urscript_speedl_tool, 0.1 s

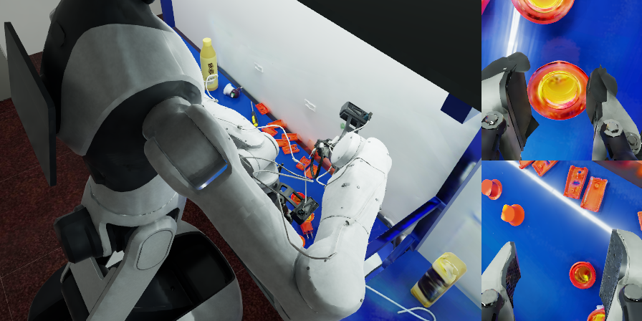R 229 744 679, -5 68 73, 86 40 -31, 58. L 100 893 538, 28 93 -24, -65 -1 -76, 36. Camera 941, 0 75 66, 100 0 0

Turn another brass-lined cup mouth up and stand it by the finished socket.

speedl(in_tool([0.005, 0.024, -0.011, -0.54, 0.00, -0.43]), a=5) # right
rq_move(131) # right
speedl(in_tool([-0.018, -0.004, 0.046, 0.00, 0.07, -0.02]), a=5) # left
rq_move(208) # left
